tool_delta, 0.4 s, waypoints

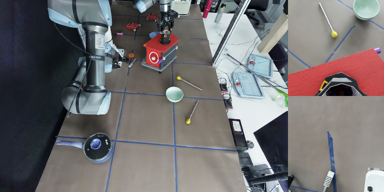R -175 938 1000, 28 85 44, -96 24 14, 87. L 180 713 1078, 14 97 -21, -85 0 -53, 66. Camera 1024, 1 82 57, 100 -1 0

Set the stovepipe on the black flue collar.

R500500500 L499501500485500554460
